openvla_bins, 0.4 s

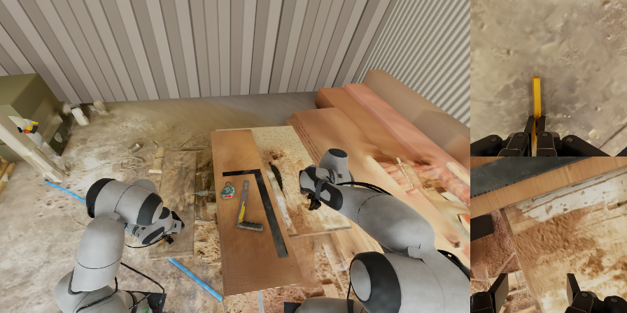R 379 236 984, -4 72 70, 17 -68 71, 61. L -416 498 1178, -20 66 72, 69 62 -38, 6. Camera 1112, 2 -68 -74

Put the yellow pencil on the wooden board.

128 128 128 128 128 128 177 130 110 103 129 128 127 0
